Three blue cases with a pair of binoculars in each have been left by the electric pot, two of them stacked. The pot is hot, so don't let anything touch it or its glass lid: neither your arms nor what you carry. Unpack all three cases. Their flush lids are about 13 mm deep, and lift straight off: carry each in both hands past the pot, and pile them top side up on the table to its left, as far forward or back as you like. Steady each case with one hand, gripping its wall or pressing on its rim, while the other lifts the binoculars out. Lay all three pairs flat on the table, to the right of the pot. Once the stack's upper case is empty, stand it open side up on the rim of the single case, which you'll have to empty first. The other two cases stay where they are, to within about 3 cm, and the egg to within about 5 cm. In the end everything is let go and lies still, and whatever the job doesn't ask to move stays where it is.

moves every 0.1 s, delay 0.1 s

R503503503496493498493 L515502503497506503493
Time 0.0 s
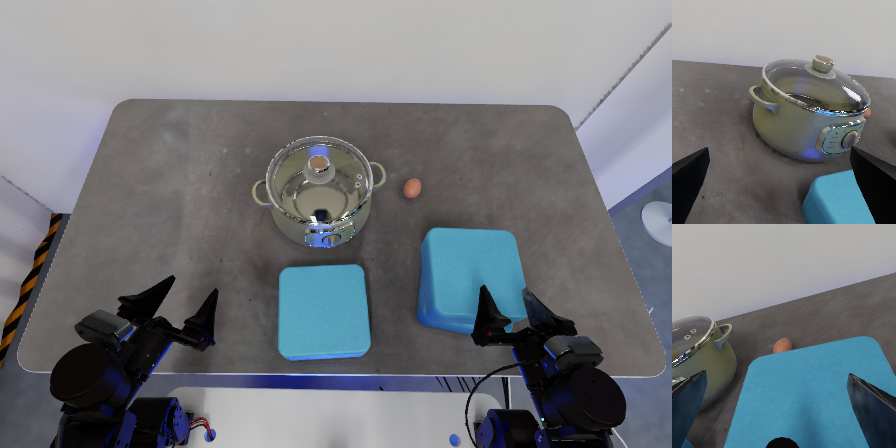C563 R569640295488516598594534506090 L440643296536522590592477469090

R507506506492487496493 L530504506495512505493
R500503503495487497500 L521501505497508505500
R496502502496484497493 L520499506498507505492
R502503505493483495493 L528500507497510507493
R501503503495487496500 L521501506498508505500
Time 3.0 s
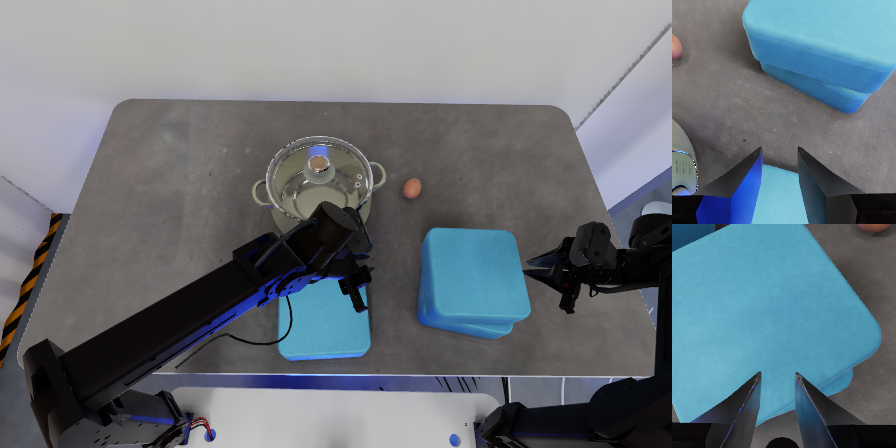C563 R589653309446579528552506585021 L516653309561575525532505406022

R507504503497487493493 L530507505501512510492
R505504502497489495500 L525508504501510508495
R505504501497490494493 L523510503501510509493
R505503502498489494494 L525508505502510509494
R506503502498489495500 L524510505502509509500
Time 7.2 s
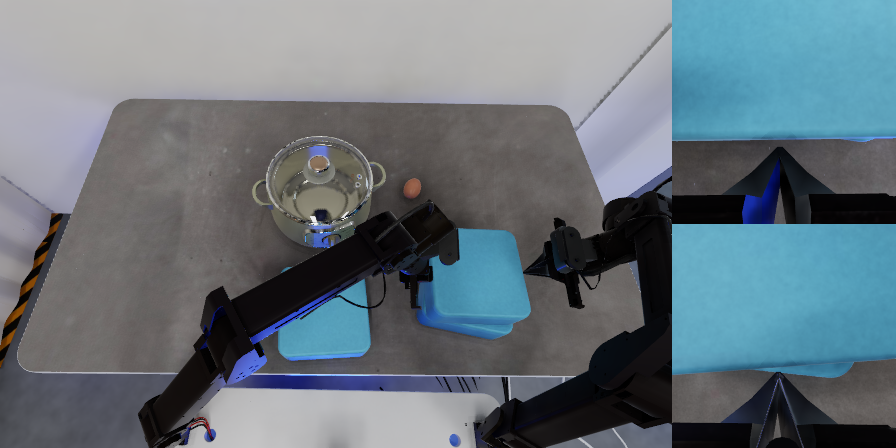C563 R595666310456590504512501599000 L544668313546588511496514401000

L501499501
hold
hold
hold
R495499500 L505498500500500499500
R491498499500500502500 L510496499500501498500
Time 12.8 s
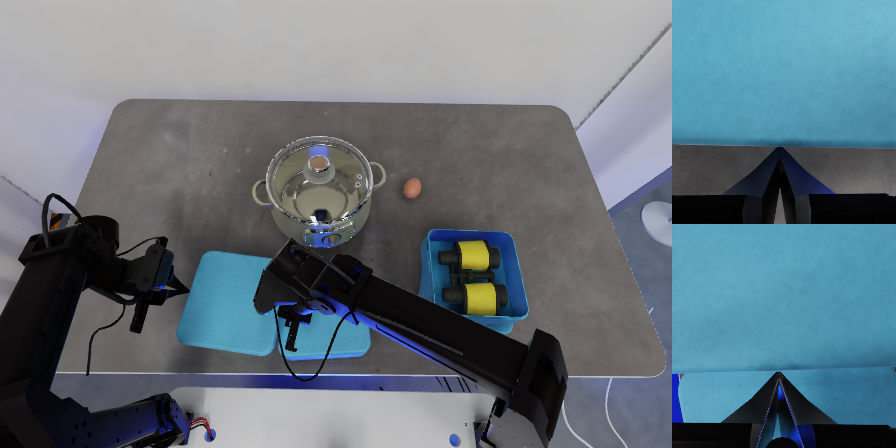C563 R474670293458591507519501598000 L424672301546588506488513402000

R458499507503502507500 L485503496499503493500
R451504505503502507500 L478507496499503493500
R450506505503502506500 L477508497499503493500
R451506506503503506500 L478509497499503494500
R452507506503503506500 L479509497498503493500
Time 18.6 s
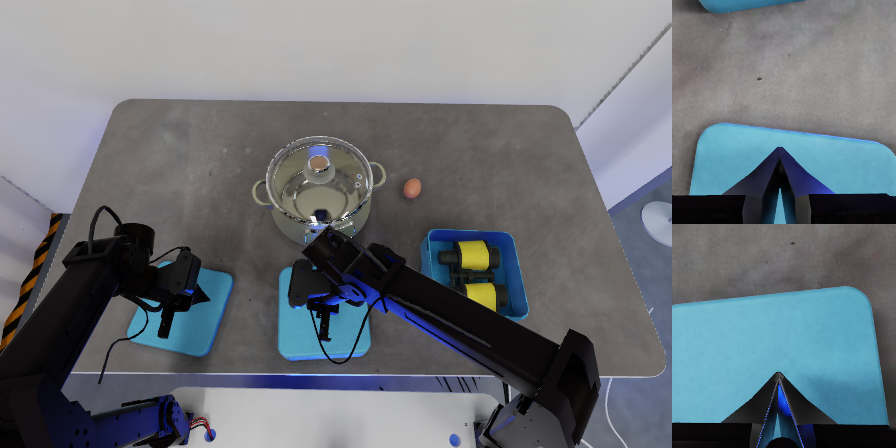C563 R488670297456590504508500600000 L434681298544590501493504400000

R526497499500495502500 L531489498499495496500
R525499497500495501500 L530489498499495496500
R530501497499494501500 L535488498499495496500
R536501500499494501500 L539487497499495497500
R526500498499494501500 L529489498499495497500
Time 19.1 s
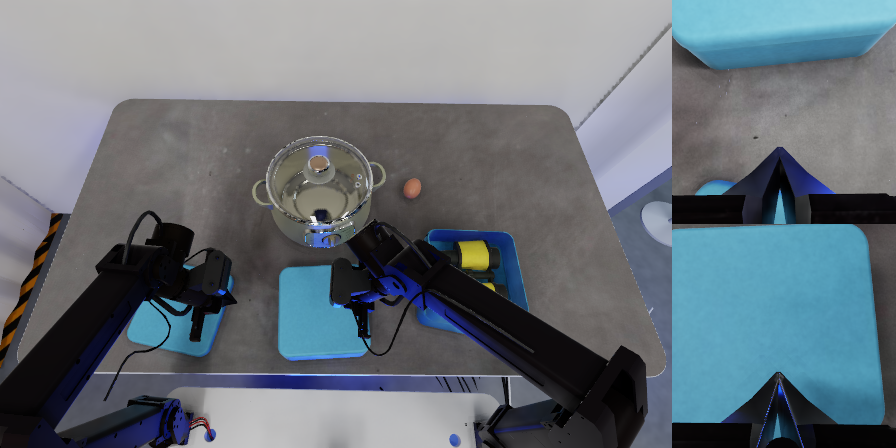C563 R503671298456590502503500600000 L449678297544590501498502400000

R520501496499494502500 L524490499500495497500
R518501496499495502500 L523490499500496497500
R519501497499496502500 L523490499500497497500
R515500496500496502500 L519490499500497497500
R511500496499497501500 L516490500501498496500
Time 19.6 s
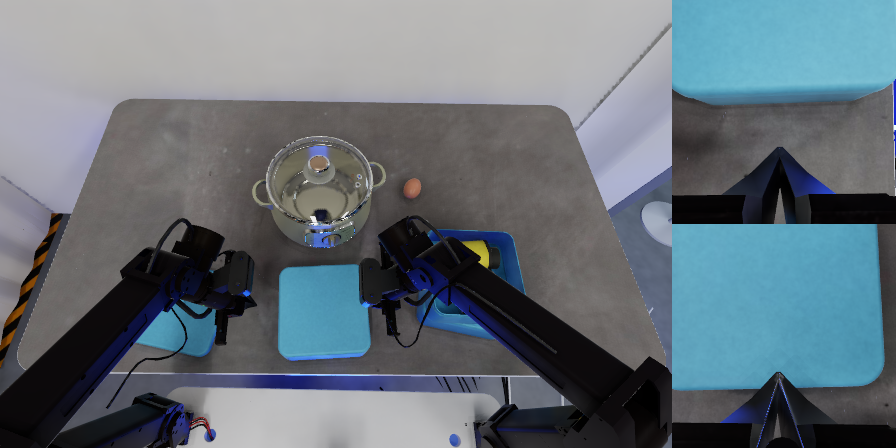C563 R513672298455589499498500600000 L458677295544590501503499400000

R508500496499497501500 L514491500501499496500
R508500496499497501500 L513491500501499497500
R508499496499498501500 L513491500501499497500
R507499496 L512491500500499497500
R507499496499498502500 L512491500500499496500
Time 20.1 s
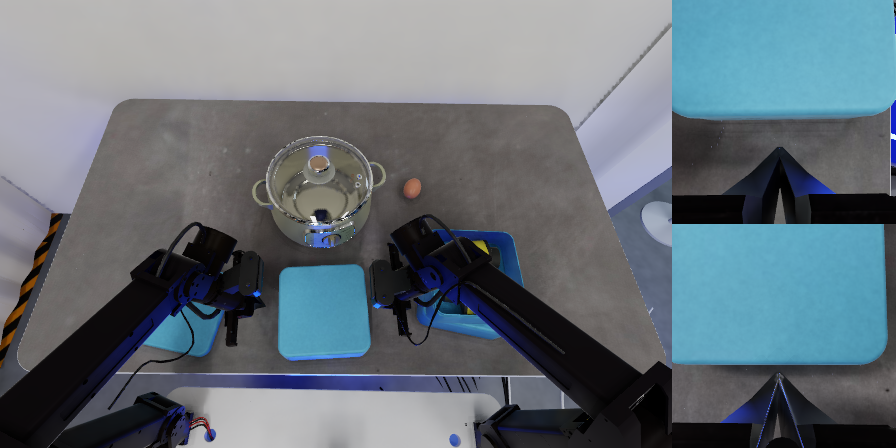C563 R518673298455589499496499600000 L462676295543590501506499400000

R505499496499498502500 L510492499500499496500
R502498495499498502500 L508493500501500496500
R499497495 L506493500501500497500
R499497496 L506493499501500497500
R499497496 L505493499501500497500
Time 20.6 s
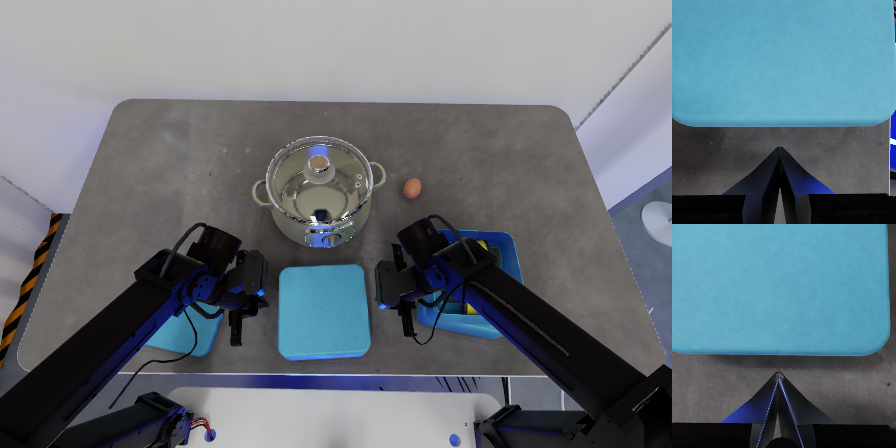C563 R520674298455589498495499600000 L464675295544590502507499400000

R499497496 L505493499501501497500
R499498497 L505494500500501497500
R500499498 L504496500
L502498499
hold
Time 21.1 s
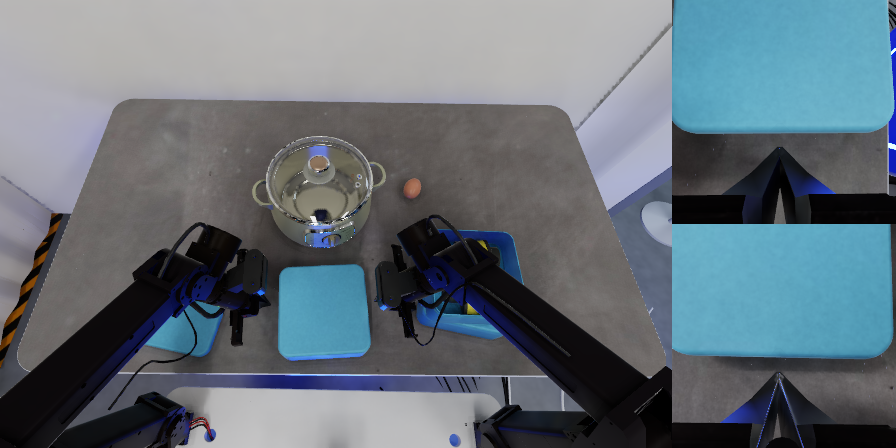C563 R519673297453588497494500600000 L465674295546589502506499400000

hold
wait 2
R499511501 L501511500
R498521502 L502523500
R497524503 L503526501
R496521503 L503522503
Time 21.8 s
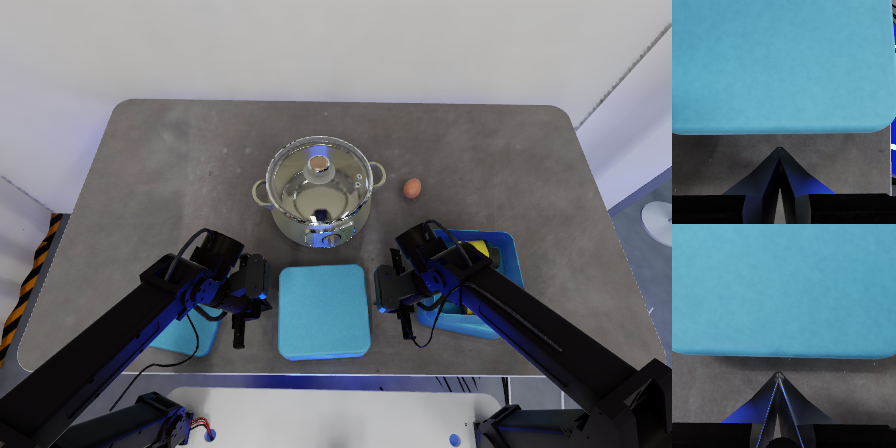C563 R520678296454589496494501600000 L466679294546589501506498400000

R495515503 L503515504
R495510502 L503511503
R495504502 L504506502
R495502501 L504503501
R493500501500500501500 L505500502501499499500
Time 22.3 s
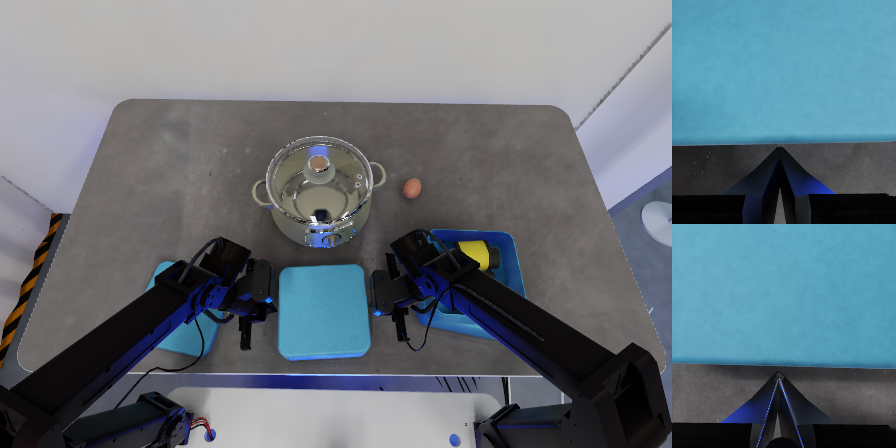C563 R518683297453588497493500600000 L467684294547588501505499400000

R491498502501499502500 L506499503501499498500
R488495502501499504500 L510496505502501496500
R485492503502498507500 L514494506503502494500
R485490503502498507500 L514491505503502494500
R486488503502498506500 L513489505503502493500
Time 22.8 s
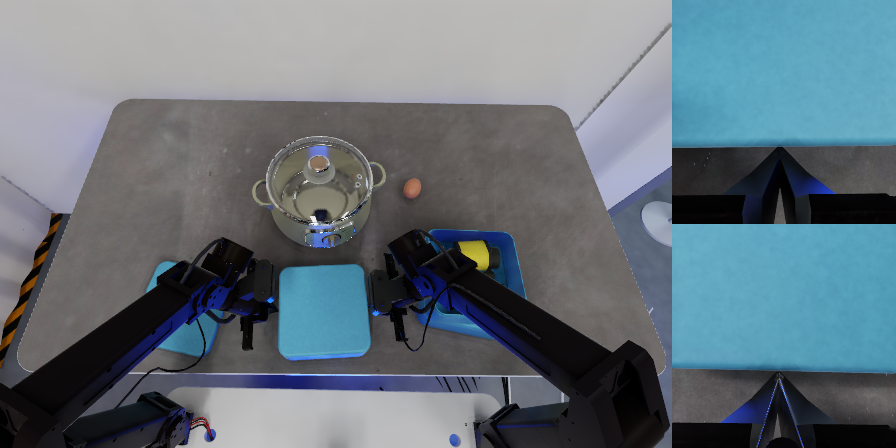C563 R517684297454589496494501600000 L468685294546589502506499400000

R485475502502498506500 L513476504502502493500
R485463500501498507500 L512464502502502493500
R472467491501501508500 L499469496501504493500
R460478481500503508500 L487481489500506493500
R456485479500504507500 L484488486499508493500
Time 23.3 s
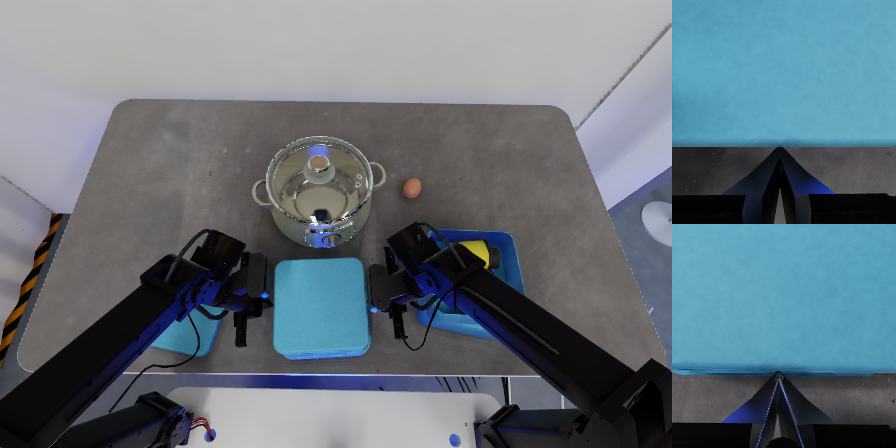C563 R516676297454589499495498600000 L466677295545589504506501400000

R454487490500505507500 L483489492499509492500
R451488499501506506500 L480491498498509491500
R449488503501506506500 L477491502499509491500
R462489503502504507500 L490492500499507491500
R462489504502504507500 L490493500499507492500
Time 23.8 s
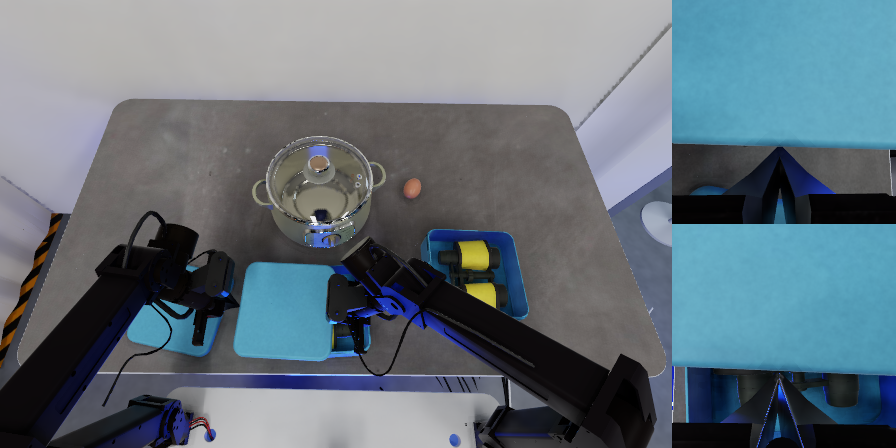C563 R498674291454589502503500600000 L448675294544590499498500400000

R455489505502505506500 L484493503499506491500
R448490504502505506500 L476494504498506492500
R462490504502504506500 L490494500499505492500
R462490504502504506500 L490494500499506492500
R454490505502505507500 L482495501498506493500
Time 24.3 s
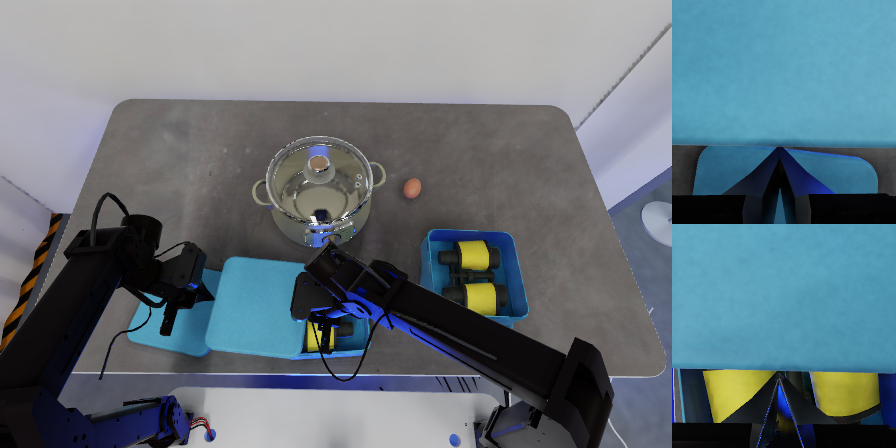C563 R486673292455589505511500599000 L436675298545589496492500400000

R446492502502505507500 L475497502497506493500
R461491502502504507500 L489497498497504493500
R461492504502504506500 L489498497497504493500
R454493505502505506500 L482499499497505493500
R447495503502506506500 L475501500497506494500
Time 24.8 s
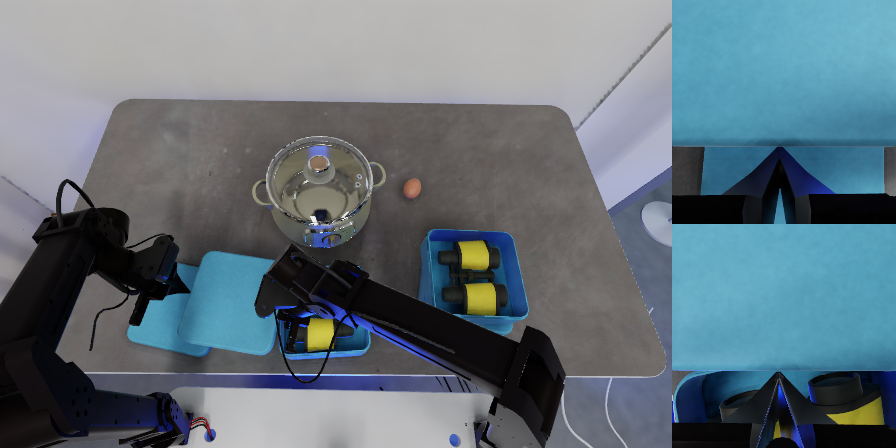C563 R471674293457590508518500598000 L422675301545589493485500401000

R462494501502504506500 L490499496496504494500
R463496503502505506500 L490500496496504493500
R456498504502506506500 L484502497496505493500
R449501505503507506500 L477506498496505493500
R463498501502504506500 L491502495495504494500
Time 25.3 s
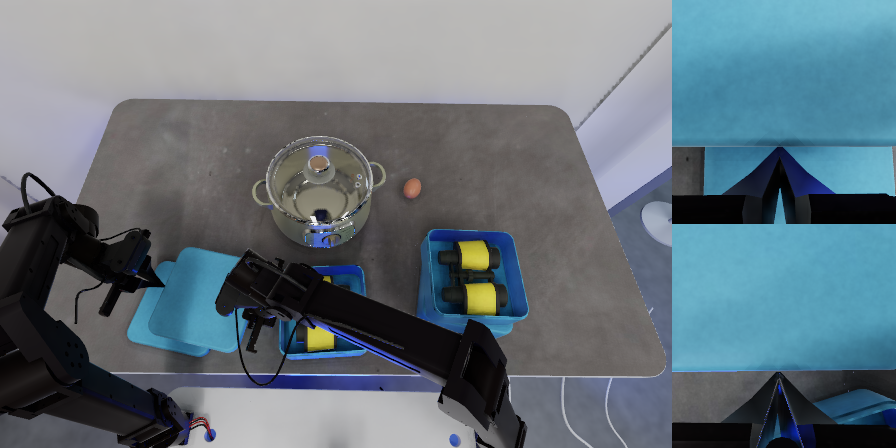C563 R456676293458590511525500597000 L408678305544589491479501402000

R464499503502505506500 L492504495495504494500
R458502505503506506500 L486506496495505493500
R452506506503508506500 L479510496495505493500
R465503502503505505500 L492505493494504493500
R473509503503504505500 L500512491494503493500
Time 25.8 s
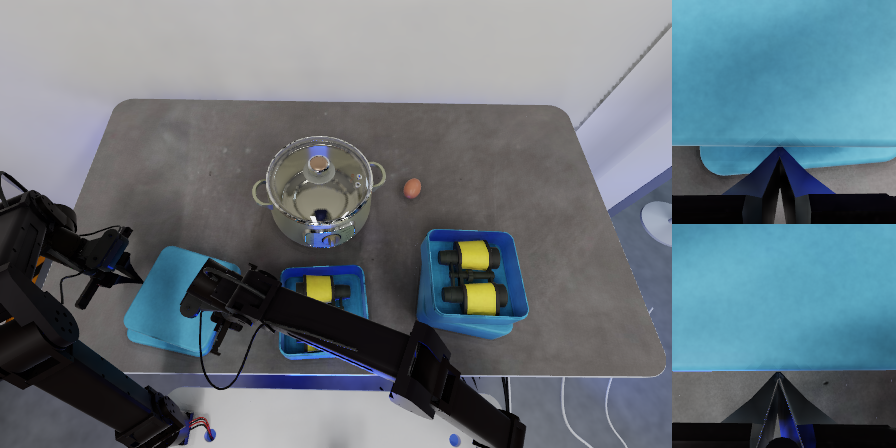C563 R442681292459590513532501595000 L395682308544589488472501404000

R474516505503504505500 L501520492494502493500
R473520508503504506500 L499525492494502494500
R475512507504503506500 L502517493495502495500
R480503506504503507500 L506511492496501495500
R484501507504502507500 L509509491495500494500
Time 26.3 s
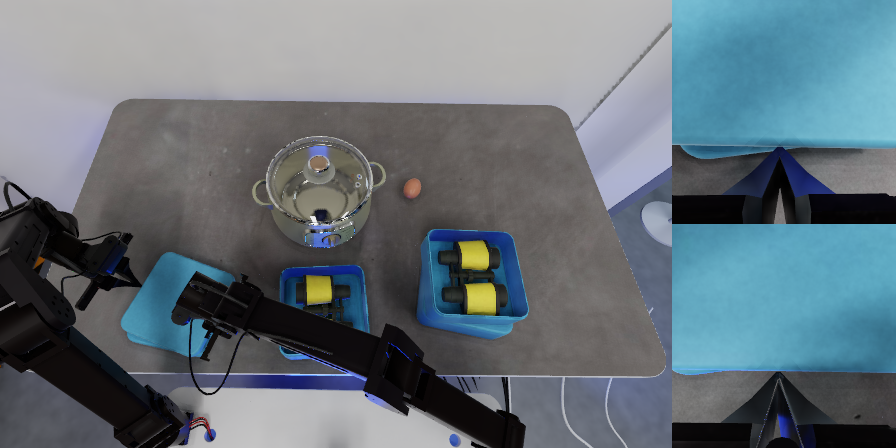C563 R437691291461591513534501594000 L390691309544589486469500405000

R485500507504502507500 L511507491495500494500
R486498507504501507500 L511505491495500494500
R490498506503502505500 L508502493496499496500
R494497505503502504500 L505501494496499496500
R496497504503501503500 L502500495496499497500
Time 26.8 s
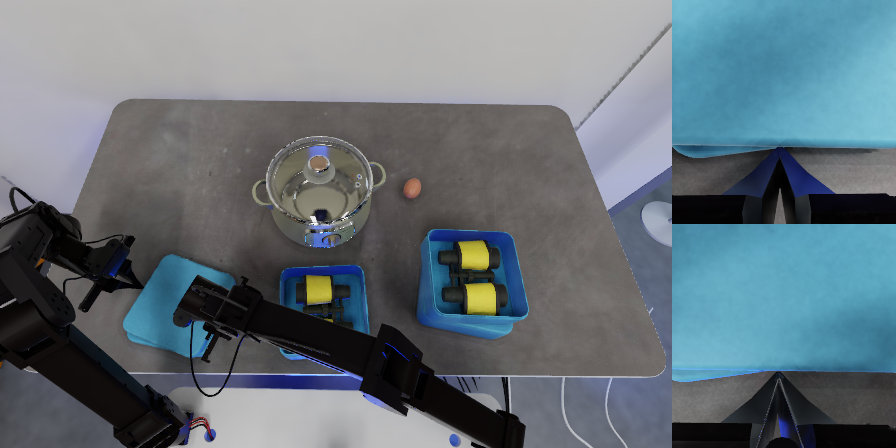C563 R437694291461591514535501594000 L390694309544589486468501405000

R499498504502501502500 L501500496497500498500
R502500503502501500500 L499501497
R504502502 L497502497498500499500
R505503501501501499500 L496502497498500500500
R502501502 L498502496
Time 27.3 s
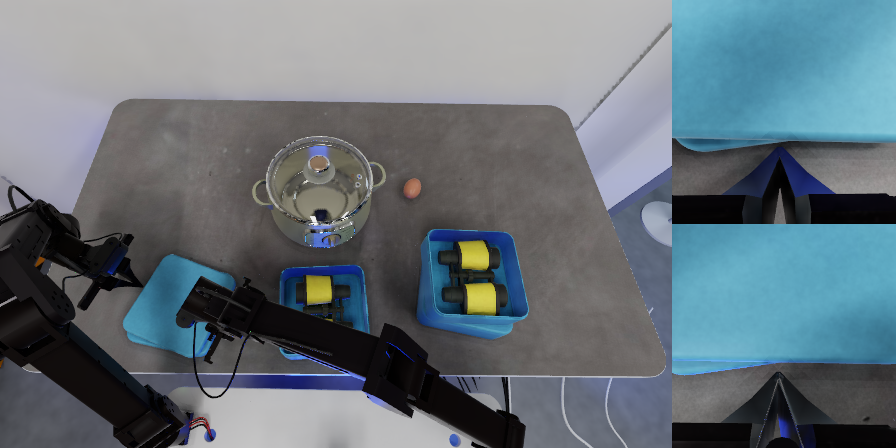C563 R438694291460591514535501594000 L389694310544589486468501405000

R499499503 L500502495
R499500504 L500502494497500499500
R499500504 L500502494497500499500
R499500503 L501502494497500499500
R498500503 L501502494497500499500
R498500503 L501502495
R499500502 L500501496
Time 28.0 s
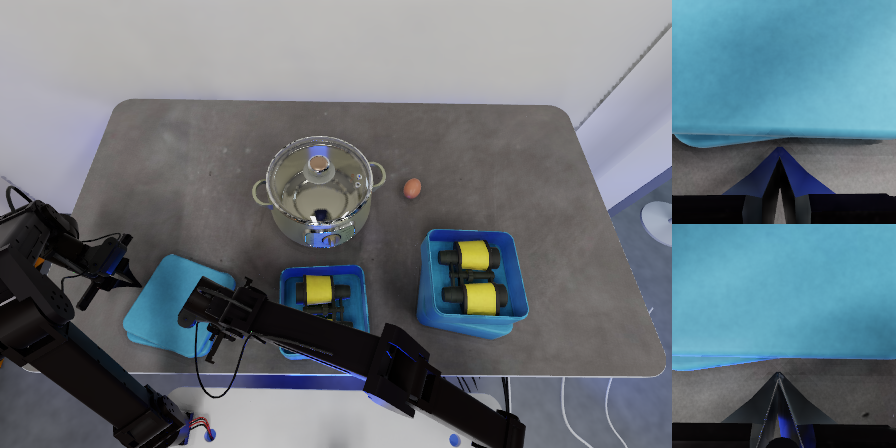C563 R439694291460591514535501593000 L388695309544588486469501405000

L500501498
hold
hold
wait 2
R501490500 L506483500499500499500
R501478500 L511467500499499498500
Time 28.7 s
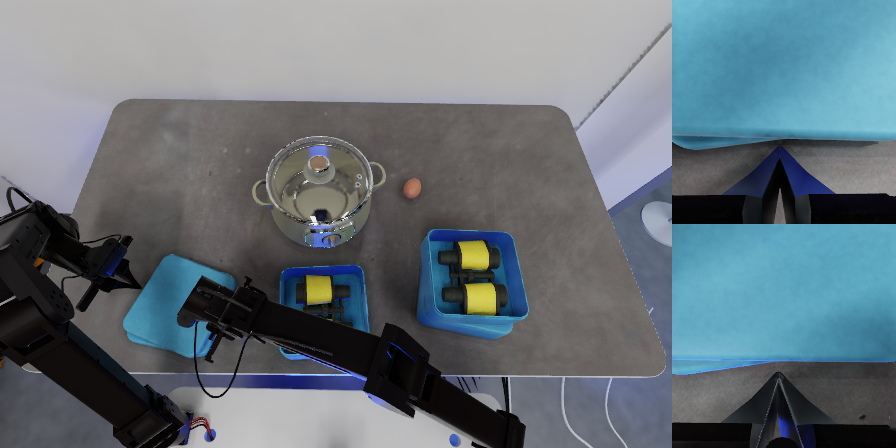C563 R438693292460590515536500593000 L388694309545588484469499405000

R507474501499498497514 L524468501499497496500
R514476502499496494506 L536477503499495493500
R519480503498495493500 L541485504498494491500
R514489502498496495500 L526490504499495494500
R516492500498495494505 L526490504500494495500
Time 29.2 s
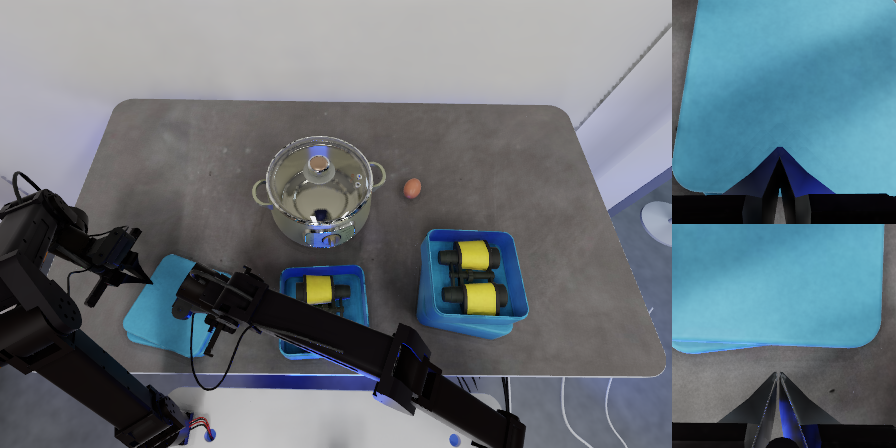C563 R441683293463592514533499594002 L399685308551584483471498404000

R519490500497493493506 L532490503500494494500
R523488501497492492500 L540488506500494492500
R517493501498495495500 L527492506500495494500
R518496499498494494500 L526493505500494494500
R520493498498493494500 L532492505501494494500
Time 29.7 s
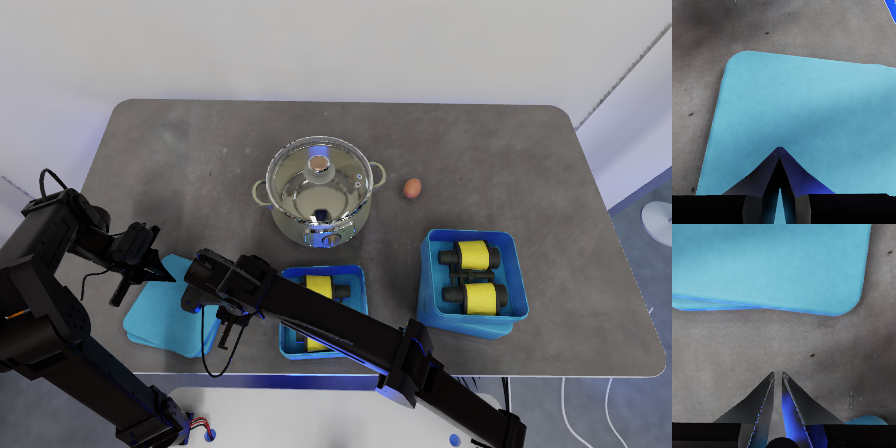C563 R449679294472595509526499597006 L414681308561578484479497402000

R525489501497492493500 L540490506501494492500
R518492501498495495500 L527492506501495494500
R519494499498494496506 L527493506501494494500
R523495498498493495506 L533493506501494493500
R527492500498492495500 L541491507501494491500
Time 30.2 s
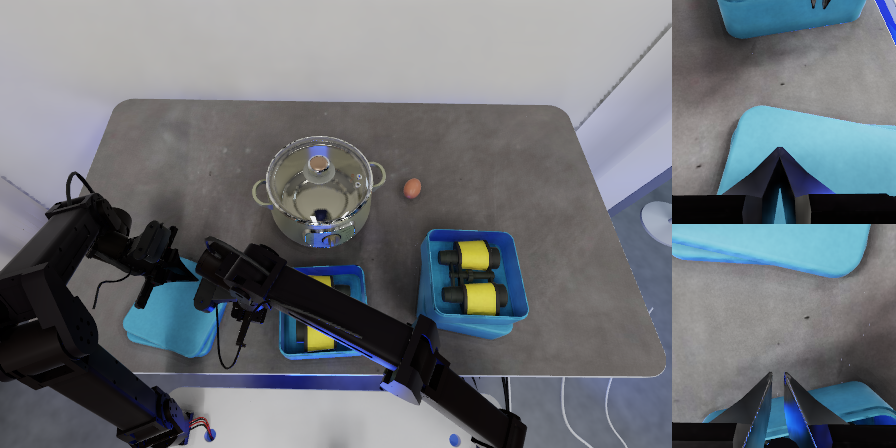C563 R458677295480598504517499599009 L428679308569572488485497401000

R520494501499495496500 L527493506502495494500
R520496499499494497500 L526493506502494494500
R524498498499493496500 L532493506502494493500
R527497500499493496500 L541491507501494491500
R518497501500495498500 L527493507502495493500
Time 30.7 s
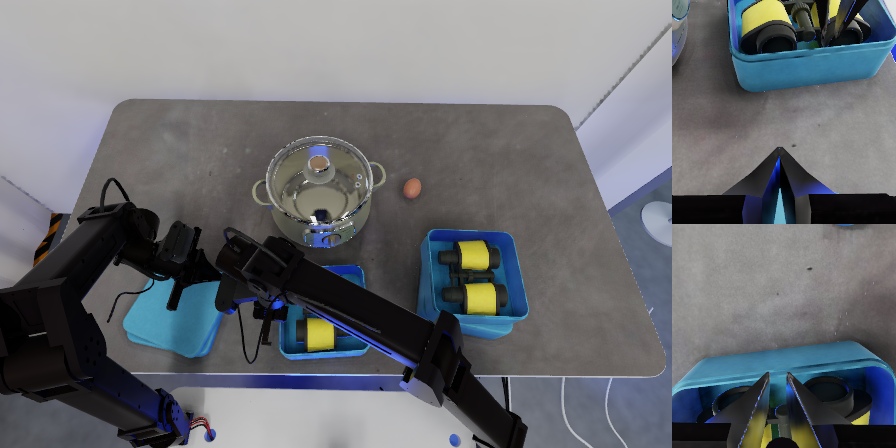C563 R468676294486599501509500600011 L441677308575565491491497400000

R518498500500495498507 L527494507502494493500
R522498499500494498507 L533495507502494492500
R526498501499494497500 L538493507502494491500
R518498501500495498500 L527493508502495493500
R515499500500495499500 L522495508502495494500
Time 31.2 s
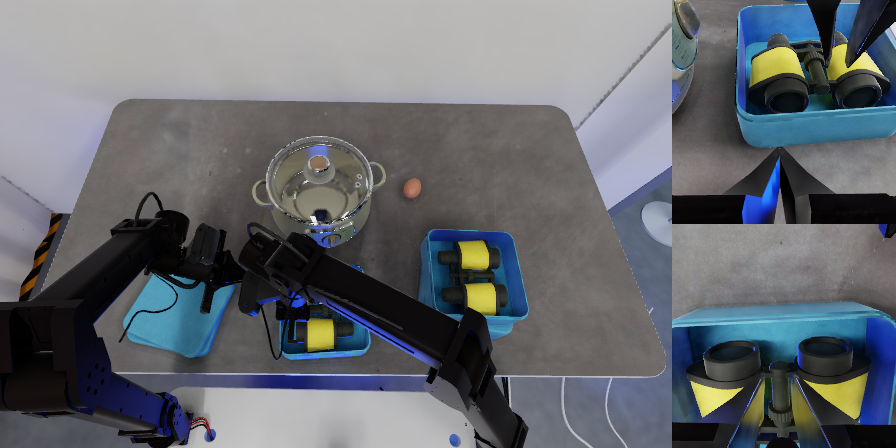C563 R479676295491600500501500600018 L458676309582557496498497400000

R514499499500495499500 L521496507503496494500
R514498500500496499500 L521495506503496494500
R511498500500497499500 L518494506503497495500
R509499499 L515494506503497495500
R508498499499498500500 L512494505503498495500
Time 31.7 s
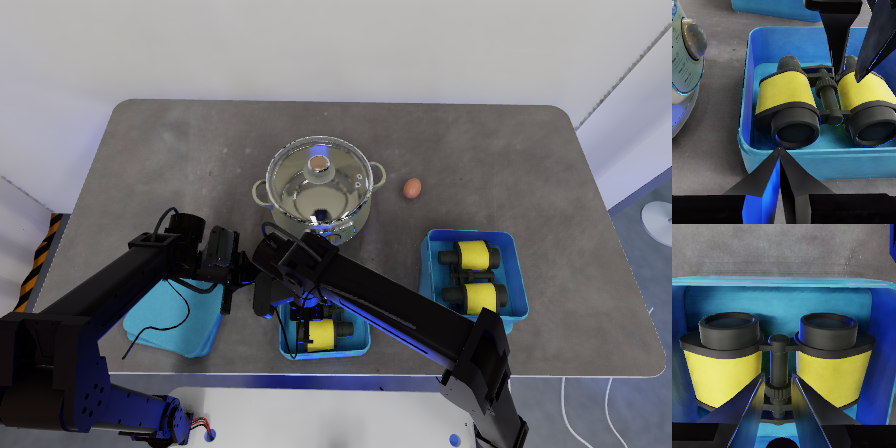C563 R485676295493600500496500600018 L466677309585553501503497400000

R507498499 L511494505503499496500
R507498499499498500500 L510494505503499496500
R507498498499498499500 L510494504503499496500
R507498498 L511493504503499496500
R506498498 L508493504503500497500
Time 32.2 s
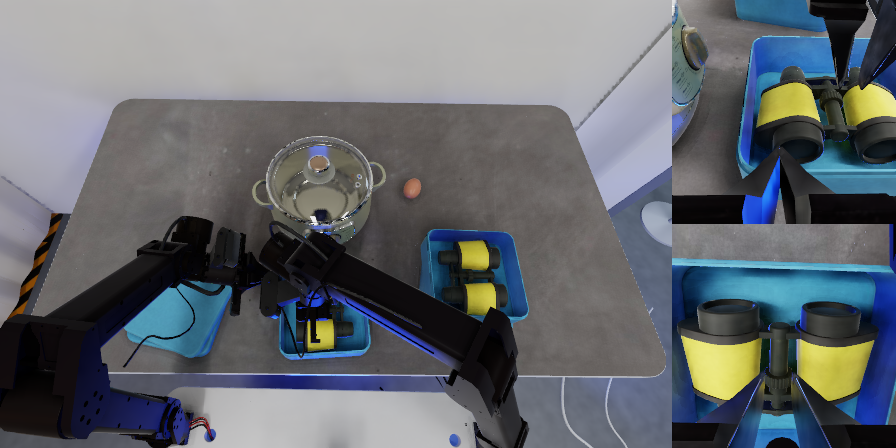C563 R487677295494600500494500600018 L470677310587550503506496400000

R504497499 L505493504503500497500
R502497499 L503493503503500497500
R502497498 L503493503503500498500
R502497498 L503494503503500498500
R501497498 L502494503503500498500
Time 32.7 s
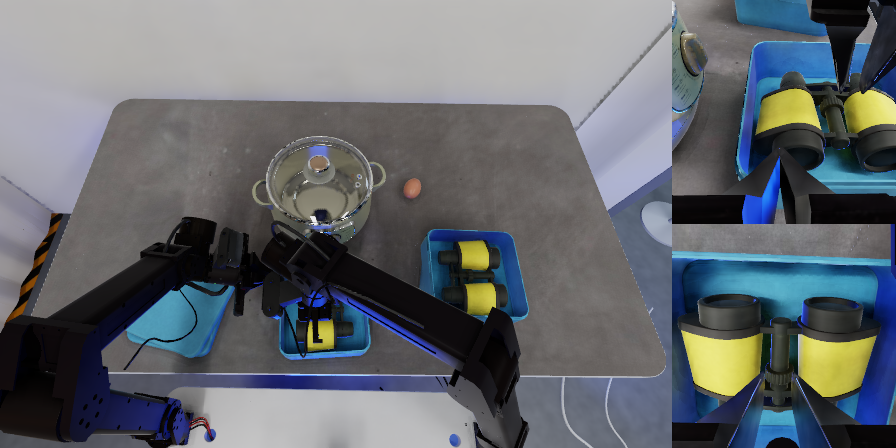C563 R488676295494600500494500600018 L471677310587549504506497400000

R501498498 L502495502
L501497501
hold
hold
hold
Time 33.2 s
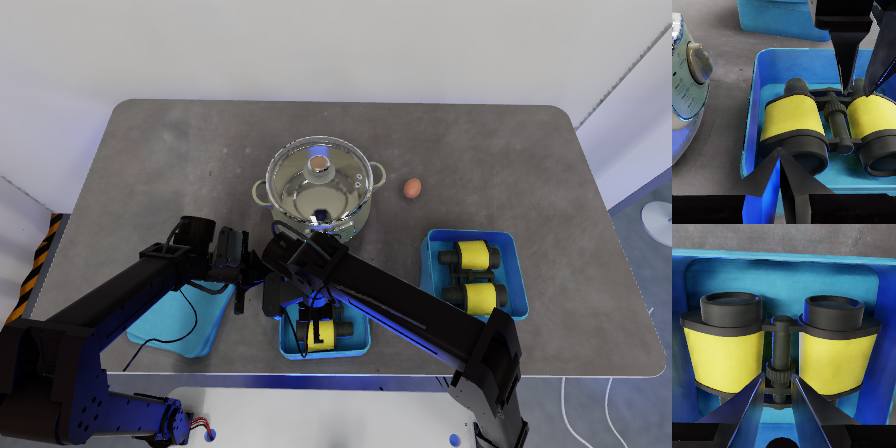C563 R489676295494600499494500600018 L472676311588548505506498400000

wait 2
R500515502500500500505 L501510500
R500530504500500500505 L501520501
R499525504 L500517501
R498523503 L500512501
R498525502 L500511501
R499524501 L499512499499499501500
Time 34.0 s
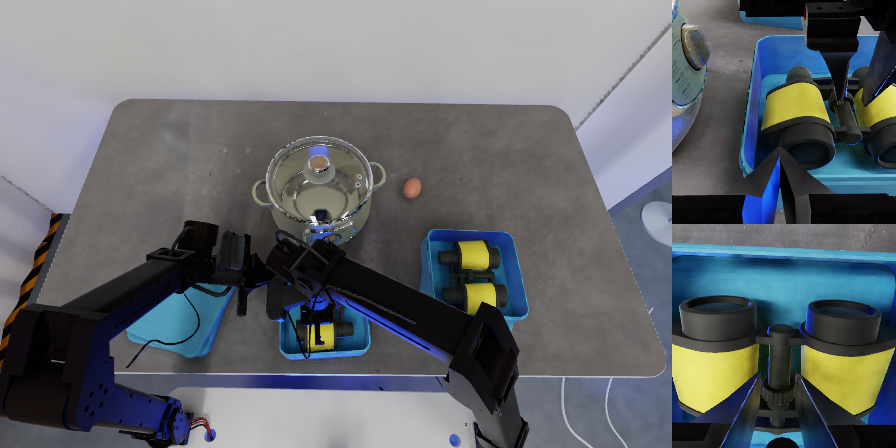C563 R489685295494600499494501600022 L472681311588547505506499400000

R499518501 L498510499498499502500
R499509501 L497509499498499503500
R499506501 L497510499497499504500
R500505500500500500477 L497510499498499504500
R500505500500500500477 L496510499498498505500
